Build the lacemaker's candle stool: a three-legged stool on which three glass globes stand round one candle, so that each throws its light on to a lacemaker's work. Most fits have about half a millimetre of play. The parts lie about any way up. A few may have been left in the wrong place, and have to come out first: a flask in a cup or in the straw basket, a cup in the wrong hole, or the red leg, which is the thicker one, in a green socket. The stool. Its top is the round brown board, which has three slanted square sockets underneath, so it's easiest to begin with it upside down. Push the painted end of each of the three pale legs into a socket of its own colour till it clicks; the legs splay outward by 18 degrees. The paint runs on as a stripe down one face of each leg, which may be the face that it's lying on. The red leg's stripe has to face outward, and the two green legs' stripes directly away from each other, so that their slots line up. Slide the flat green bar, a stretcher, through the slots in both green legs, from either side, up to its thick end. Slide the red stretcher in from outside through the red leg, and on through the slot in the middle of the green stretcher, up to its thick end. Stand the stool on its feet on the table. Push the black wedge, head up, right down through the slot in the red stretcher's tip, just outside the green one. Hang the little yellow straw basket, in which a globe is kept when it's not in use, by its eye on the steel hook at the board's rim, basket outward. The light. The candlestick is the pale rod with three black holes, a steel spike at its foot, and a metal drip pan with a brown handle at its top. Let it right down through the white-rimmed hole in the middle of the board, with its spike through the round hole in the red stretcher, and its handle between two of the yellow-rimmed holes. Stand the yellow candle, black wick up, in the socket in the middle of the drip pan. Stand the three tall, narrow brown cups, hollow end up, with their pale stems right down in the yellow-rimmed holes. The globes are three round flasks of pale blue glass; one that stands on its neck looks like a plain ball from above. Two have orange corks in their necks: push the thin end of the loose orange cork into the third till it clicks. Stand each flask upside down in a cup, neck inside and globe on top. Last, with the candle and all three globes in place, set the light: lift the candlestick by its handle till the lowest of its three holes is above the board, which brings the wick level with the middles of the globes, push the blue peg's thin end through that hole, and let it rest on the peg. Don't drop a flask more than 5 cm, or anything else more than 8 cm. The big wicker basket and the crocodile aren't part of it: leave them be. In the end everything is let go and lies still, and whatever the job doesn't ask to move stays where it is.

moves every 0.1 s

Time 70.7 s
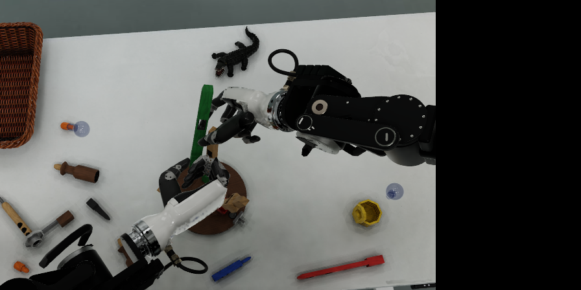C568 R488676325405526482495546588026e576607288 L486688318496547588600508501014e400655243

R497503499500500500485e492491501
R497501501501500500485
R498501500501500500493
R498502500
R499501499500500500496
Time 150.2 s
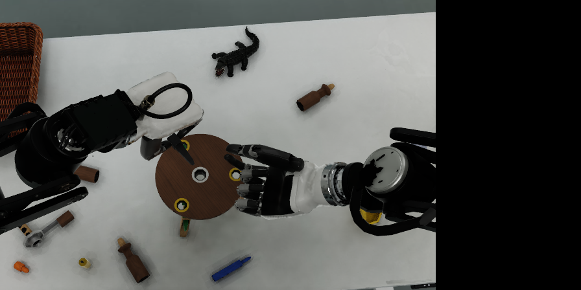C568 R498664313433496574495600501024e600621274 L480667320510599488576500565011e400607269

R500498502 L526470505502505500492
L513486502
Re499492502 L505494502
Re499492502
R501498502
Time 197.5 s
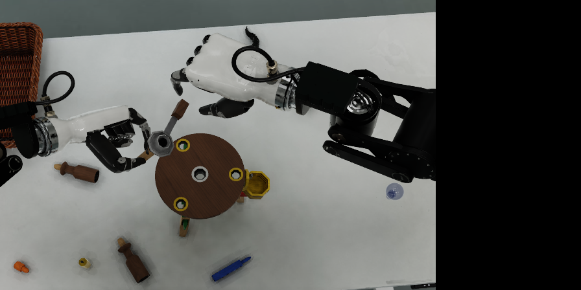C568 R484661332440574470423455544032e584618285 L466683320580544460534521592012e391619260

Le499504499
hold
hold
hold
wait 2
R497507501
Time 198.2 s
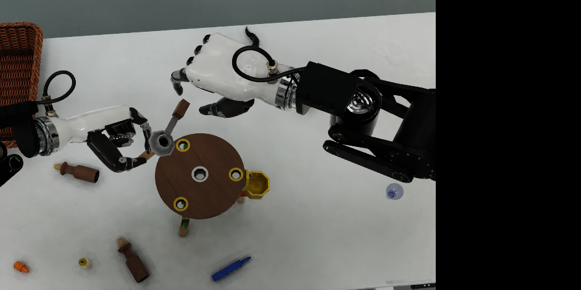C568 R484661332440574471423454544032e584618285 L466683320580544460534521592012e391620260

R494513503499499500500
R493517502
R494514502
R494512501499499500500
R495509501
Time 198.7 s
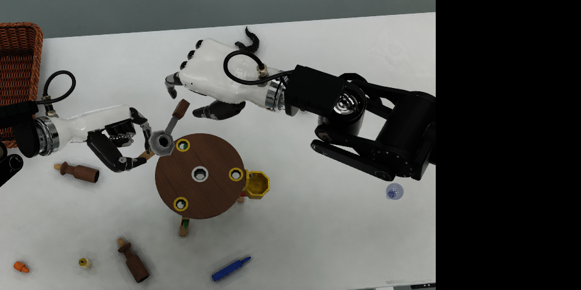C568 R481668334440573469422455544032e580622287 L466683320580544460534521592012e391620260

R496508501
R497508500
R497508500
R497507500
R497505500500499499484
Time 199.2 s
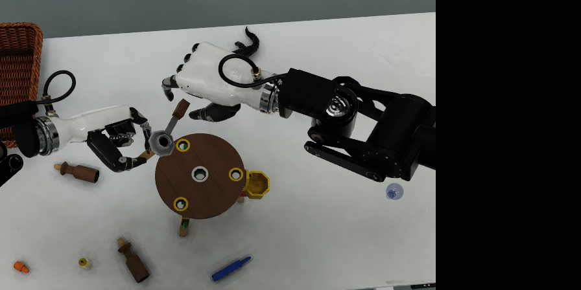C568 R480671335440573469422455544027e578624287 L466683320580544460534521592012e391620260

R497503500500499499484
R498502500501500500490
R498501500
R499501500500500500491
R499501499500500499492
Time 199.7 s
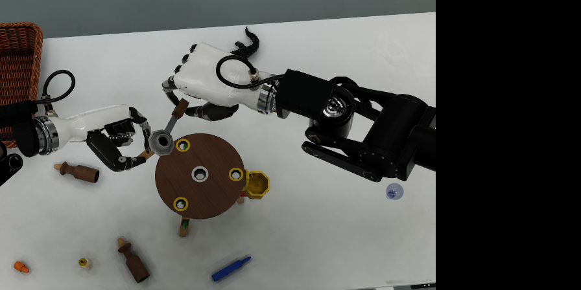C568 R479671335440574469422455544012e577624287 L466683320580545460534521592012e391620260

R499500499500500499492
hold
hold
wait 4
L500499499500500500514
L500499499500500500512
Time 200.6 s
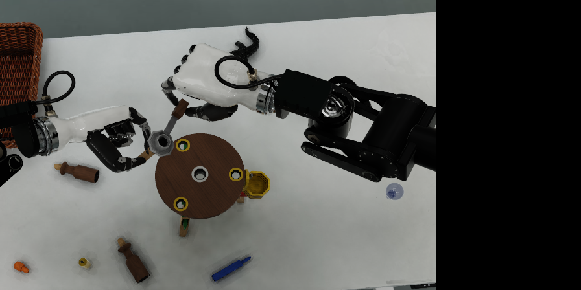C568 R479671335440574469422455544012e577624287 L466683320580545460534521592013e391620260

L500499500500500499519
L498499501500499500516
L495499502500499500509
L494497503
R501498501 L488491507
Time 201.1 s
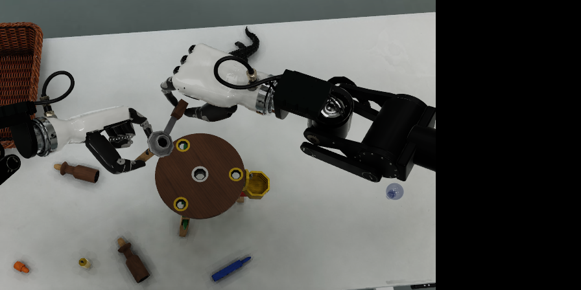C568 R479671335441574469422455543012e577623288 L466682319580543459535521591028e391620259

R501497501 L483485510
R505482502498501494492 L470490509
R508467503497503489492 L459497504
R516449502499504482492 L448513496
R525446497498505475492 L443524490
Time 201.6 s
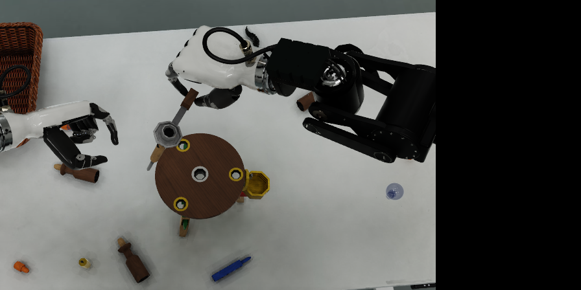C568 R485659334457584466416478550012e578610288 L449681319580543459536520591028e388618255

R527456493500505476492 L452525490499497502500
R527474490501504478492 L464519493499497501500
R518494492500502486492 L481509497
R508502497501500494492 L491505500
R505506498 L497501501
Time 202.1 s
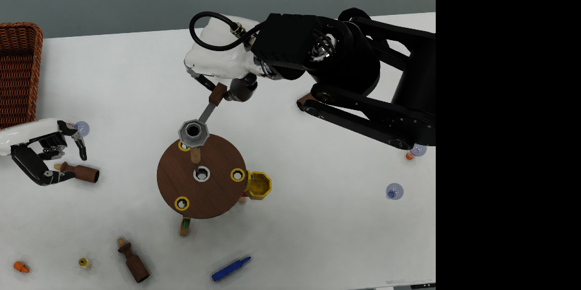C568 R494652330480592467415501553012e577596286 L438687316581543460534521592028e386619252

R502501499 L497501501
L497501501
L497501501
L497501501
L498501501
L498501501
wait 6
R501501500500501500492
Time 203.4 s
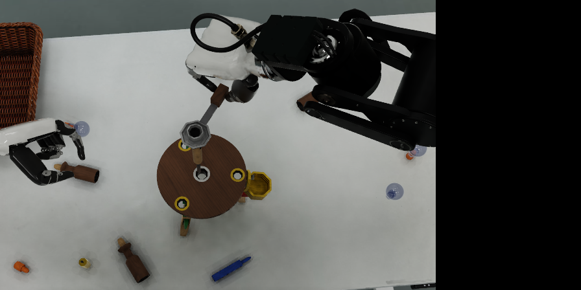C568 R495652330480592467416501554012e577596286 L437687316581544461534521592028e386619252

R503501500500502500492
R504503500501502501492
R505504500501502501492
R503508499
R501510500
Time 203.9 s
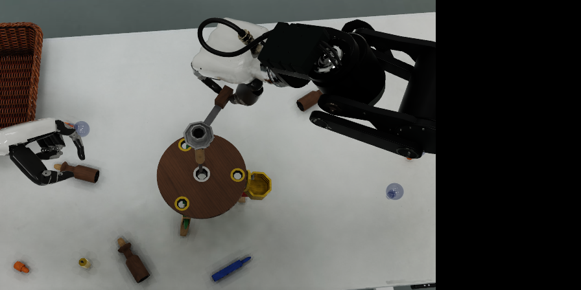C568 R496654330478593469417499556012e579598286 L437687316581544461533521592028e386619252

R500512500
R499513499
R499517499
R500520499
R500521499
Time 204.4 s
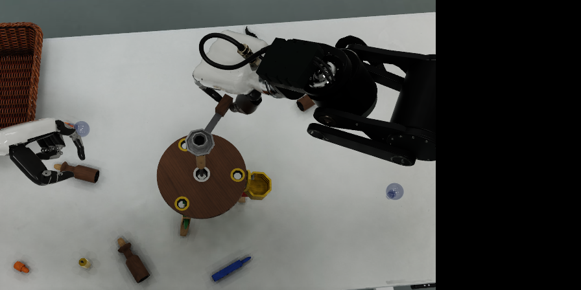C568 R496661330478593469417499556012e579601287 L437687316581544461534521592028e386619252

R499521498
R499518498
R500514499
R500512499
R500511499
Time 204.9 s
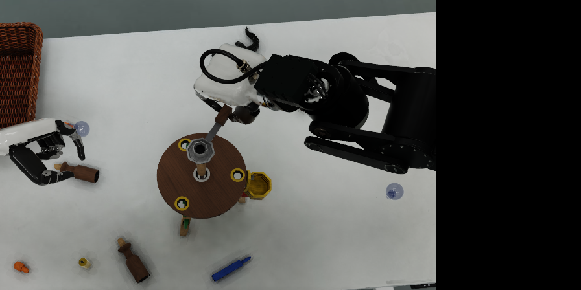C568 R496668330478593469417499556012e578605287 L437687316581544461534521592028e386619252

R499514499
R499517500
R500519500
R500519499
R500516499
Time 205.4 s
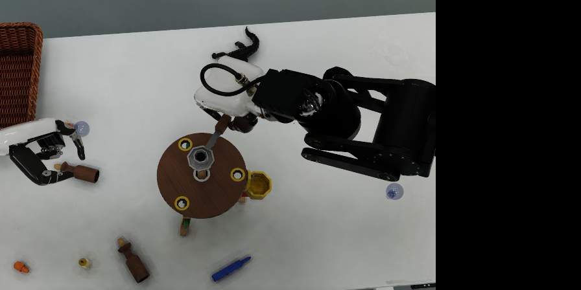C568 R496676330478593469417499556012e577609288 L437687316581544461534521592028e386619252

R500513499
R499513500
R499514500
R500517499
R500519499
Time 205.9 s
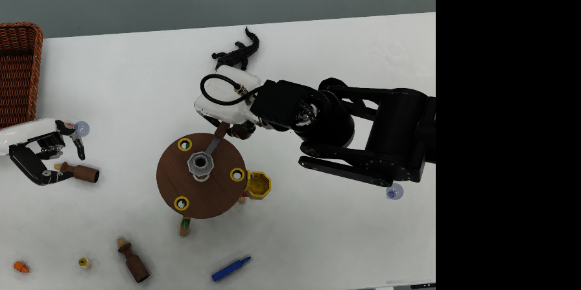C568 R496683330478593469417499556012e576612289 L437687316581544461534521592028e386619252

R500515499
R500512499
R500511499
R500511499
R500510499
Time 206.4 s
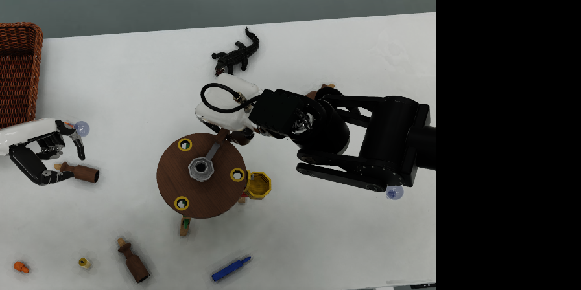C568 R496688330478593469417499556012e575615289 L437687316581544461534521592028e386619252

R500508499
R500508499
R500509499
R500508499
R500505499
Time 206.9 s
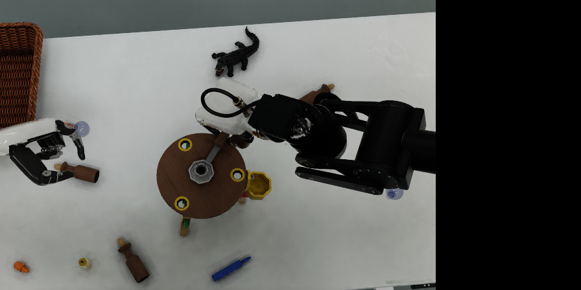C568 R496691330478593469417499556012e575617289 L437687316581544461534521592028e385619251

R500503499
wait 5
R500500500499500500514 L498506492502498502500
R501500499499500500511 L496513485503495503500
R501499499500500500516 L492523470503490504500
R501498500500500500514 L488531461505486505500
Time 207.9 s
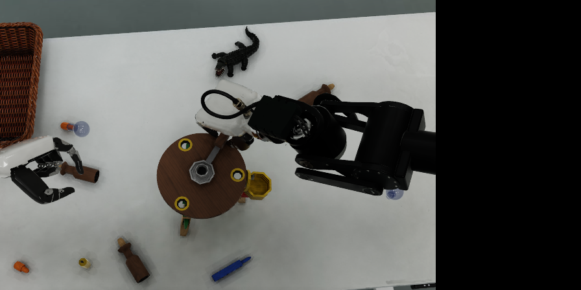C568 R496692329478592468417500556022e575617289 L435694310582551472523515596028e382619244

R501496501500500500508 L486536453505485505500
R501494500 L486538451505484506500
R500484499 L488537451504484506496
R498476498 L489536453504485505500
R498474500 L492528463503489504500
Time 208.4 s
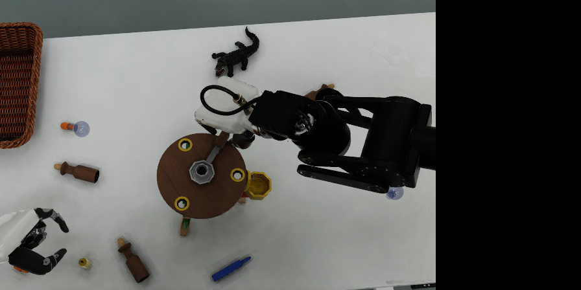C568 R496686328479592467417501556025e576614289 L428712289579562502495504600028e378621230

R498477500 L497522471501492502500
R499485501 L500510486500496500500e500510489
R499493501 L502504493e500505492
R500498501 L500503495
R500498501 L500501498
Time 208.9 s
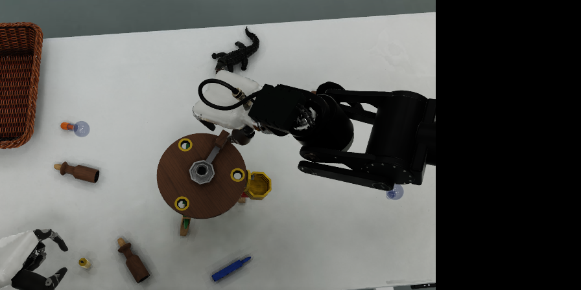C568 R495682328479592468417500556025e577612288 L428716283578562506490503599028e378625227

R500498502
R500498502
R500498501
R500498501
R500498501
R500498501
R500498501
R500498501
R500498501
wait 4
L502504500
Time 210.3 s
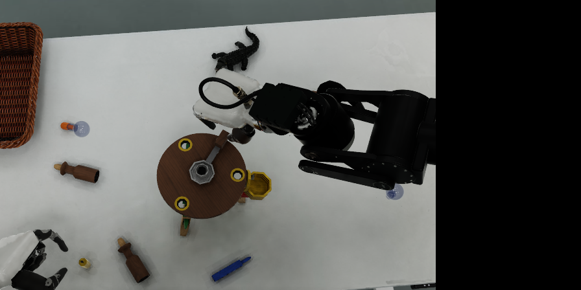C568 R496681328478592468417500556026e577611288 L428716283578562506490504599028e378625227

L505507500
L506509500
L504506500
L503506500e501510491
L504507500e502511489
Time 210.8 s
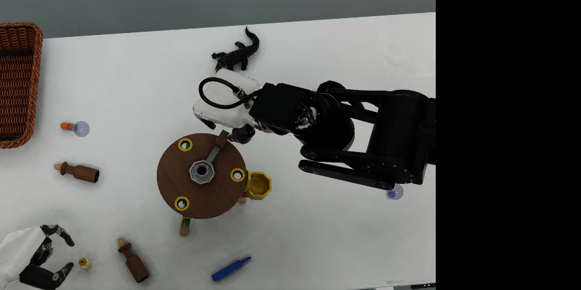C568 R496681328478592468417500556026e577611288 L430718285578562507490502599028e379629226

L503512491
L504508496
L503506500
L503505500
L503505500e502509491
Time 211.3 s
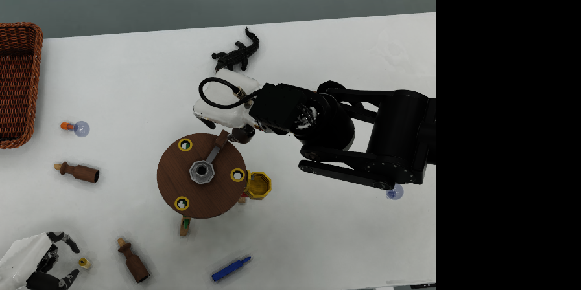C568 R496681328478592468417500556026e577611288 L432721284578562506490503599028e379632225

L502504500e502509489
L502509492
L502506496
L502504500
L502504501
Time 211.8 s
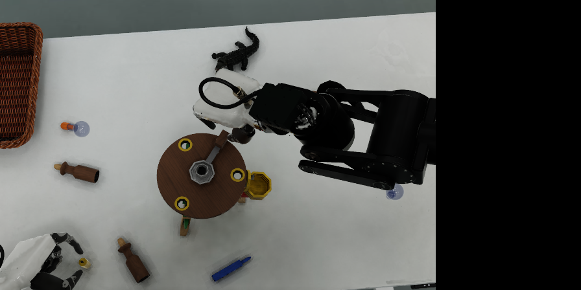C568 R496681328478592468417500556026e577611288 L433723283578562506489504599028e380635223

L502504500e503508491
L502504500e503509489
L502509493
L502505497500500500486
L502503501500501501486
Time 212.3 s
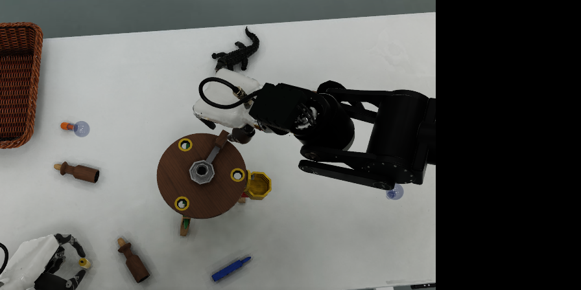C568 R496681328478592468417500556026e577611288 L434725283578562506490504599018e381638220

L501502501500501501491
L501501502e502505493
L501501501501500500491e502505493
L501505494499499499492
L500502498500500500492
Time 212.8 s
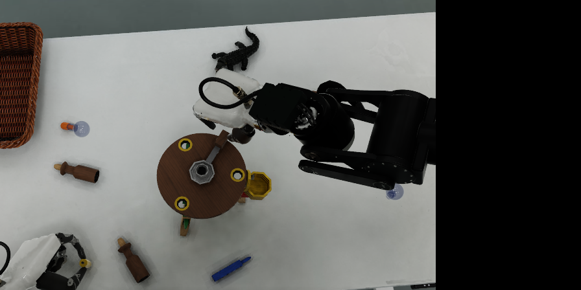C568 R496681328478592468417500556026e577611288 L434725284578562506490503599011e382639219

hold
hold
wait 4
R513502499 L499494500
R526504498 L500487500
R548508497 L506473504500502500492
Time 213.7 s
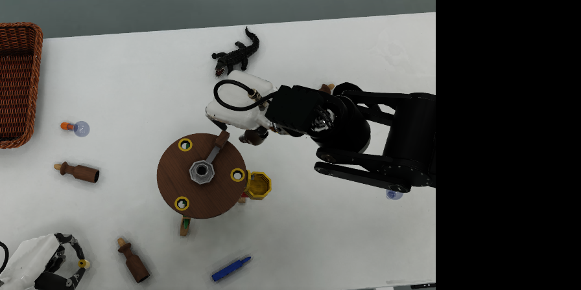C568 R503682327478592468417499555026e583611286 L434722283578563505490504599011e381636219

R561510496 L511463508500504500492
R569511496 L522457516501507500492
R569510496 L530456520501510500492
R555508497 L538454525502512499492
R541506498 L540456527502513500492
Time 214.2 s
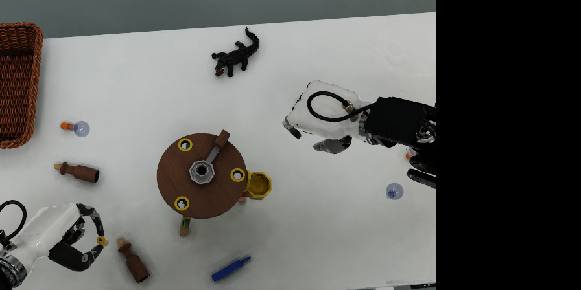C568 R532686325478592468417500556026e601608273 L448703291577563492506506600011e379629225

R520504498 L544457528502514500492
R508503499 L547458529502514499492
R500501499 L549460530502514498492
L550462530502515498492
L551466531502515499492
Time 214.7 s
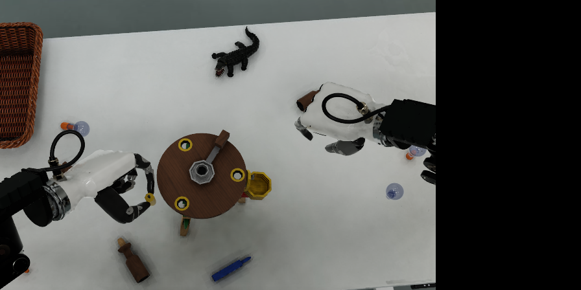C568 R536686325478592469417500556026e603608271 L470686305573563473530507595011e385632243

L553468531502516499492
L547478526502514499492
L541486522502511499492
L526497512500507499492
L514502506501504499492
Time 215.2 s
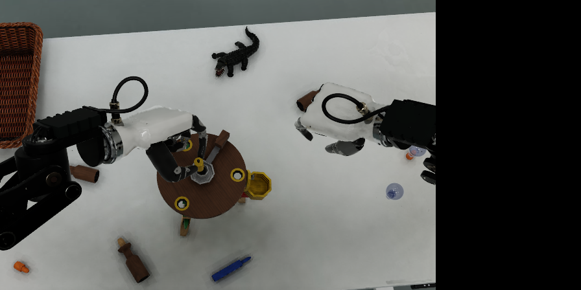C568 R536687325478592468417500556026e603608271 L487680315567563461546506588011e397634261

L505503501
L503499500
L502498500
L501498500
L501498501
L501498501
L501498500
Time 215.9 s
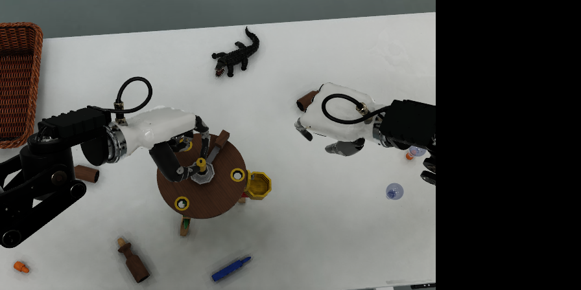C568 R536687325478592468417500556026e603608271 L488681315566564460547505588011e398635262

L501498500
L501498500
L501498500
L501498500
L501498500
L501498500
L500499500498500500492
L500501500497501500492
L500503501
L500504501498500500492
L500504500
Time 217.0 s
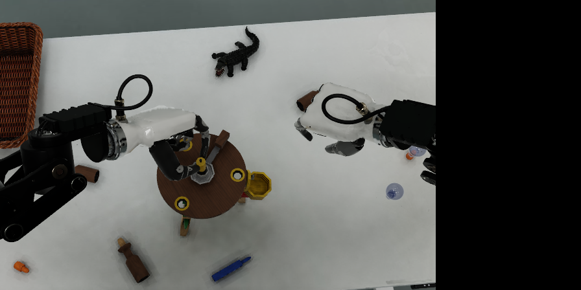C568 R536687325478592468417500556026e603608271 L488682316566562458548508588011e399635262

L500503499
L501503499
L500504499
L500505500
L500505500
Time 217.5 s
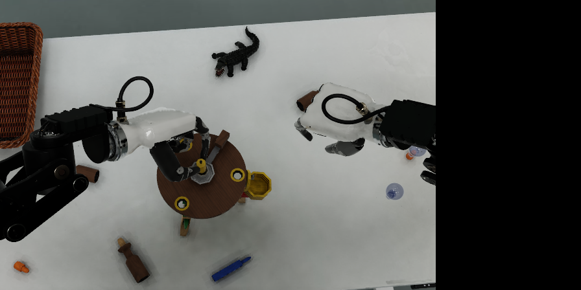C568 R536687325478592468417500556026e603608271 L488683316566562458548508587011e399635262

L500505499
L500505499
L500505499
L500505500
L500504500
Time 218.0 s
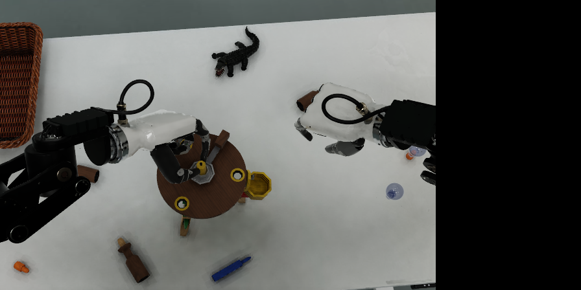C568 R536687325478592468417500556026e603608271 L488685316566562458548508587011e399636262

L500503500
hold
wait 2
L500500499499500500514
L499500499499500500511
L499500499500500500517
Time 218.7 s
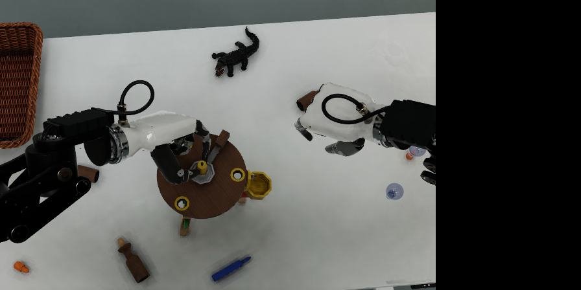C568 R536687325478592468417500556026e603608271 L488685315566562458548509587017e399636262

L499499500500500500514
L498497500500500500507
L497496500
L493488503
L490481505
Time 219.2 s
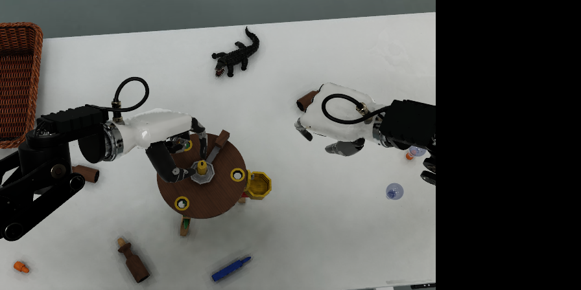C568 R536687325478592468417500556026e603608271 L486683316566562457548509587024e398635261

L479489510503497504500
L470500513504495508500
L459519514506492512506
L453534514508490515506
L450541509507490515508
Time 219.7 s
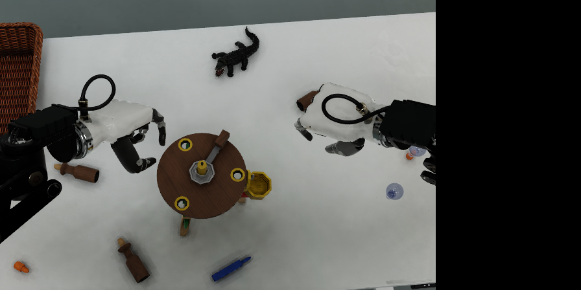C568 R536687325478592468417500556026e603608271 L467691323557578473535507594028e393632258

L450540507507491516507
L448539506507492517508
L448538505508493516506
L447538504508494517506
L447537501507495517500
